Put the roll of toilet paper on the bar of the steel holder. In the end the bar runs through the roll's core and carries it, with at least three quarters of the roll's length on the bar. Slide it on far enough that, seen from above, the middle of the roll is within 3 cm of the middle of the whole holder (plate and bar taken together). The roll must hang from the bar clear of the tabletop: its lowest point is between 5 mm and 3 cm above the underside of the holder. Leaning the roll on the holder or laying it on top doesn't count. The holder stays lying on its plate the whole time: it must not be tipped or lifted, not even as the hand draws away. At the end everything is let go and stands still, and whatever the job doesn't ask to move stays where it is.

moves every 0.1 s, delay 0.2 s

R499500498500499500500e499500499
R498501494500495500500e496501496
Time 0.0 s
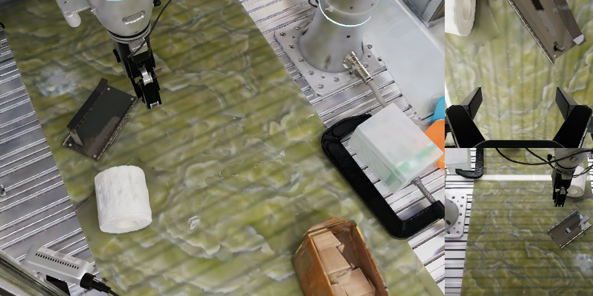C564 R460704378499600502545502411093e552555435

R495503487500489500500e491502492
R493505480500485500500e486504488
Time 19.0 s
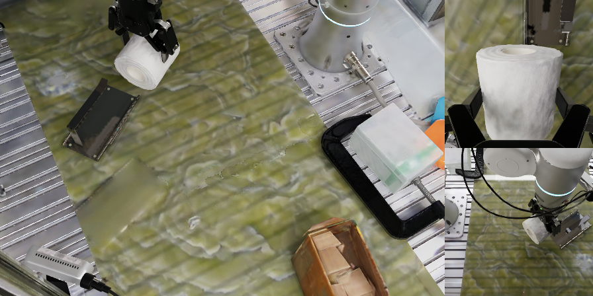C564 R459713407499600499590500456091e554554441

R486509507
R486509506
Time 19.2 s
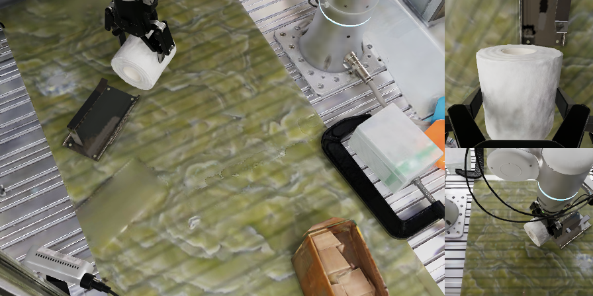C564 R457714408500600500590500456091e551555440

R486509506
R486509506
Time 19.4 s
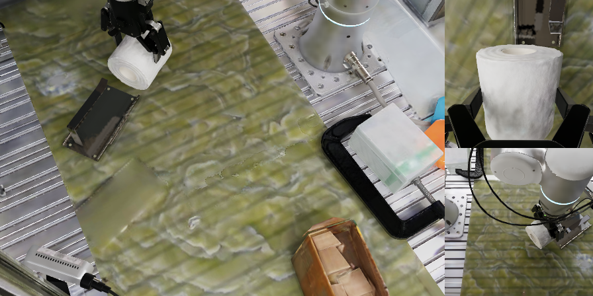C564 R454716409500600500590500456091e549555439

R486509506
R486509506
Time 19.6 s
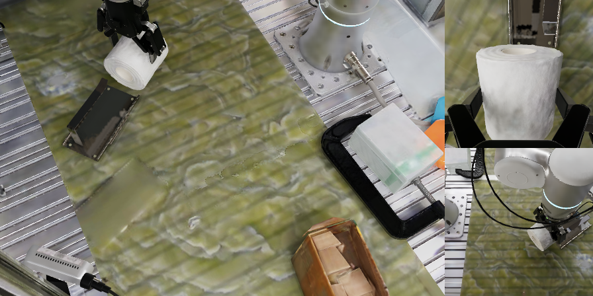C564 R452717410500600500590500456091e546556438

R490506504
R490506503
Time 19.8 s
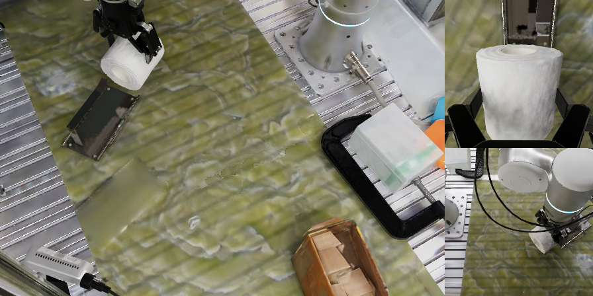C564 R450719411500600500590500456091e543557437

R488507503
R485509504
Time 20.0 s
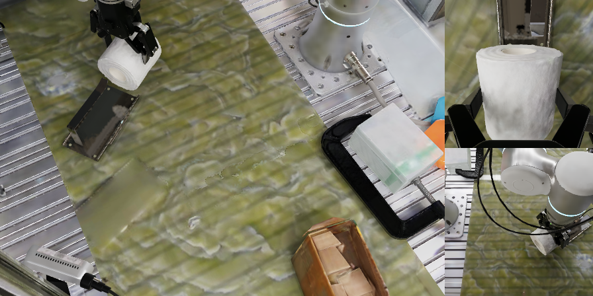C564 R448720411500600500590500456091e541557436

R490506503
R491504500
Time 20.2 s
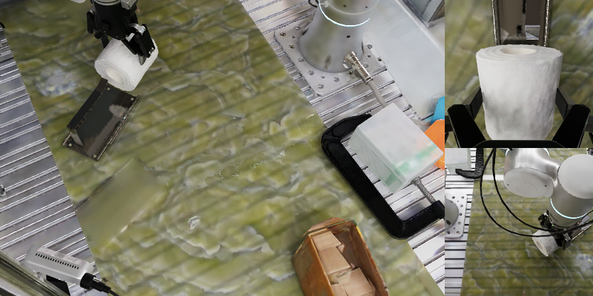C564 R446721411500600499590500456091e539558436

R491504498
R490503493
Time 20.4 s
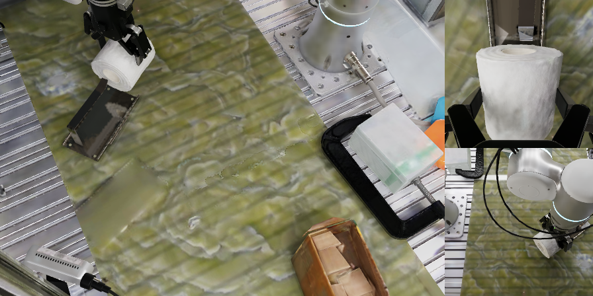C564 R444722412500600500590500456091e537559435

R491502489
R492501486
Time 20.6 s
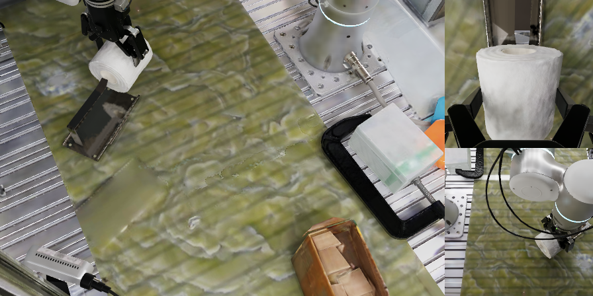C564 R442723411500600500590500456091e536559434

R493501485
R493501484
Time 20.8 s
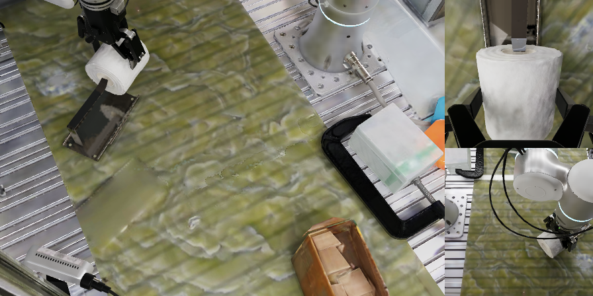C564 R441723409499600500589500455091e534560434

R493500484
R493500483
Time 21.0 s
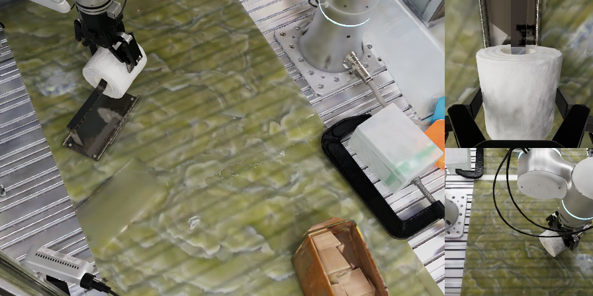C564 R439723407499600500589500455091e533561433

R494500484
R494501484
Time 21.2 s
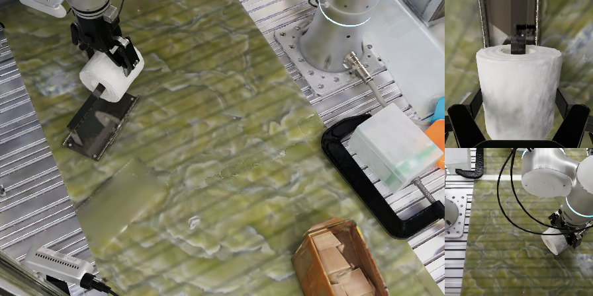C564 R438723404499600500589500455091e532561432

R493501484
R493502484
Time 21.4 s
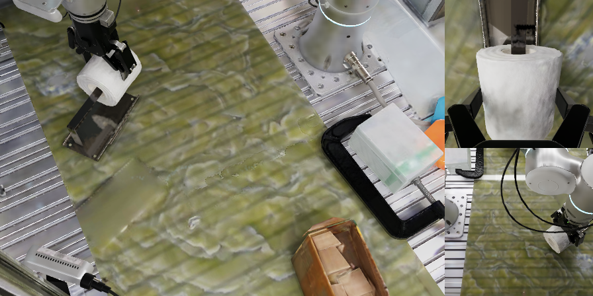C564 R437723402499600500589500455091e531562431

R493501483
R494501483
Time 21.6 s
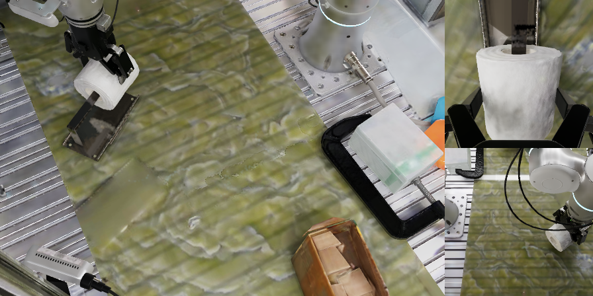C564 R435723399499600500589500455091e530562430

R493501483
R493501484
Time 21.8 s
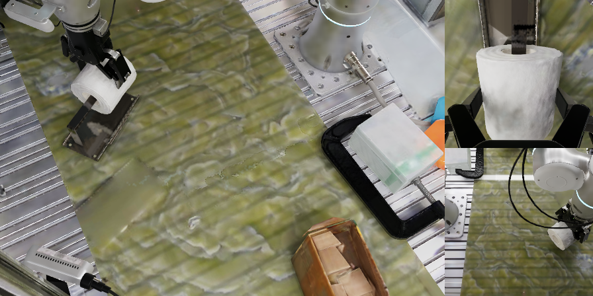C564 R434723396500600500589500455091e528563429

R494502486
R496501490
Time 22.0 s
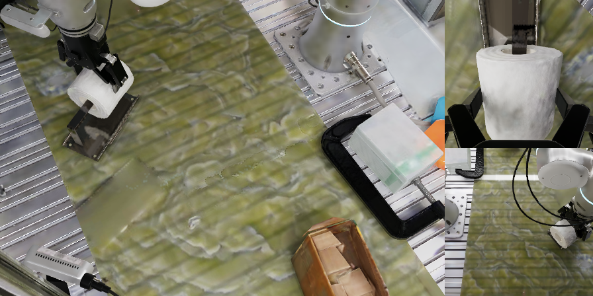C564 R433723394499600500589500455091e527564427

R497502491
R497502490
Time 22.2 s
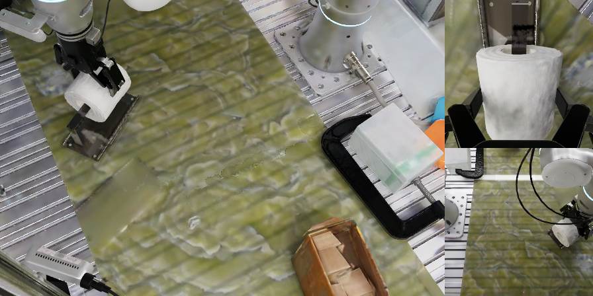C564 R432723392499600500589500455091e526565427

R497503489
R497503490
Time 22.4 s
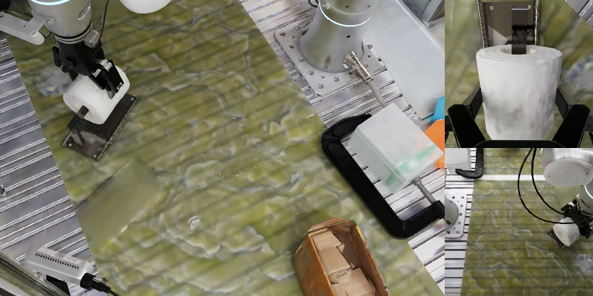C564 R431723390499600500589500455091e525565426

R497502491
R497502492
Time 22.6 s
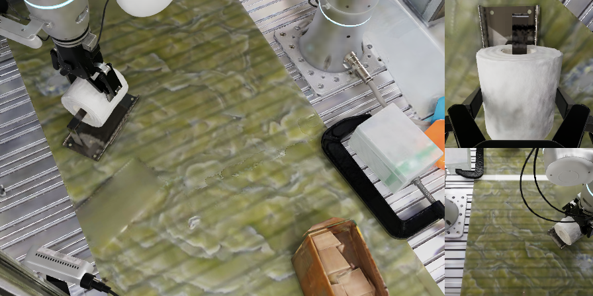C564 R430724389499600500589500455091e525566425

R497502492
R499502495
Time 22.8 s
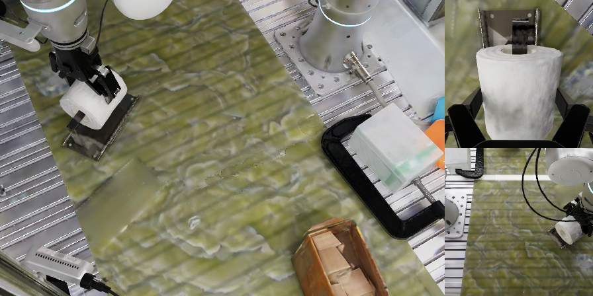C564 R430724387499600500589500455091e524566425

R500502495
R499502495
